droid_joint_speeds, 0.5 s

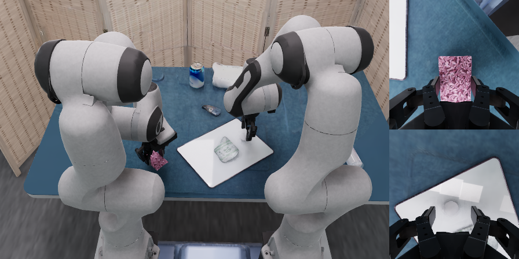R joints 6 14 5 -143 -3 156 50, 461 -150 49, 0 0 -100, -99 -17 0, 58. L joints -6 -6 -4 -169 -2 163 83, 326 190 61, 0 0 -100, -69 73 -1, 49. Camera -523 48 1098, 69 0 -73, 0 -100 0

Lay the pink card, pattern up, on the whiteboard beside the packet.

[0.00, 0.00, 0.00, 0.00, 0.00, 0.00, 0.00, 0.32, -0.21, 0.28, -0.26, 0.46, 0.13, -0.19, -0.37, 0.90]
